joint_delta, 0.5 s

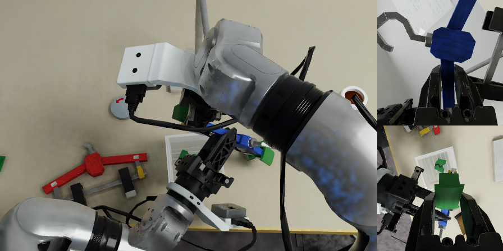R joints -122 -30 99 28 62 55 63, 328 -9 204, 12 22 -97, 98 -15 9, 27. L joints -66 27 -107 -14 72 71 -22, 326 -61 149, 82 -56 8, 40 47 -79, 14. Camera 68 -2 670, 46 0 -89, 0 -100 0

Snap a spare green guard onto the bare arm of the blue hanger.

R506483463439541562391473 L502500501501499499506486
